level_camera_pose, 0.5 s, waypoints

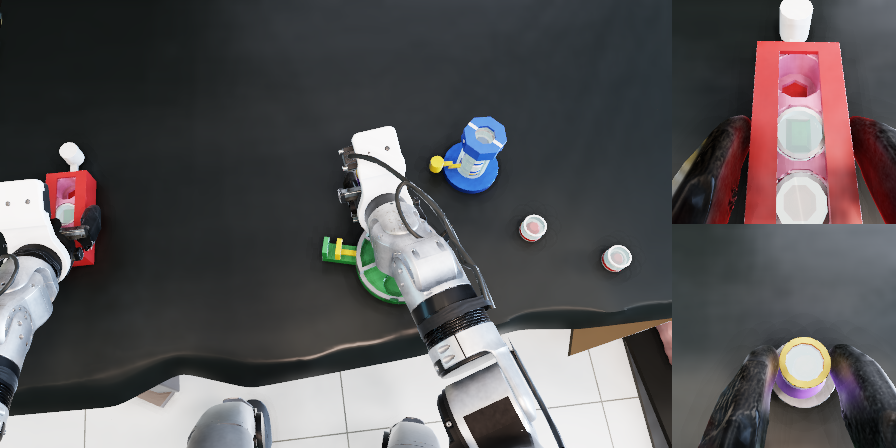R 38 690 321, -16 65 74, 98 1 21, 25. L -327 696 269, -9 64 76, 99 0 12, 49. Camera 723, 0 94 35, 100 0 0
R509672330484565574598501521025 L418674317491564576599500512049

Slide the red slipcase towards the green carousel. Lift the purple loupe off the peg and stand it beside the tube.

R510664330483565574598501521000 L442671311486564575598500518007
